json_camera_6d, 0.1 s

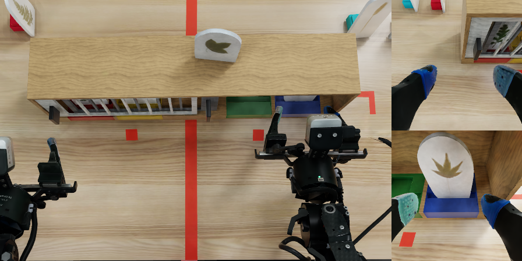R 172 -33 779, -2 -82 57, 100 -1 1, 69. L -243 19 706, -1 -70 72, 100 -2 0, 63. Camera 822, 0 -21 -98
{"right": {"position": [0.172, -0.033, 0.779], "rotation": [0.002, -0.572, -0.820, 1.000, -0.014, 0.012], "gripper": 0.069}, "left": {"position": [-0.243, 0.019, 0.706], "rotation": [-0.010, -0.716, -0.698, 1.000, -0.016, 0.002], "gripper": 0.063}}

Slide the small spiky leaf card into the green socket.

{"right": {"position": [0.172, -0.058, 0.783], "rotation": [-0.004, -0.568, -0.823, 1.000, -0.019, 0.008], "gripper": 0.070}, "left": {"position": [-0.243, 0.019, 0.706], "rotation": [-0.010, -0.716, -0.698, 1.000, -0.016, 0.003], "gripper": 0.064}}
